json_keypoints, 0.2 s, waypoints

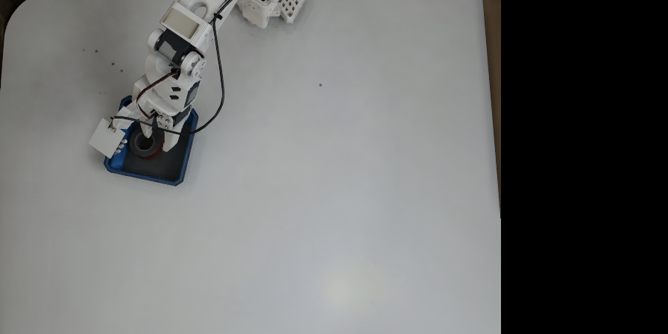R 220 -159 87, 38 -31 -87, -61 -79 1, 23. Camera 385 -35 723, -19 -1 -98, 3 100 -1
{"arm": {"points": [174.2, -121.6, 191.8, 233.0, -142.0, 87.0, 206.8, -175.8, 87.6]}}

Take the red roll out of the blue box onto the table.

{"arm": {"points": [172.7, -133.3, 185.7, 228.2, -154.6, 79.5, 201.1, -186.6, 79.9]}}
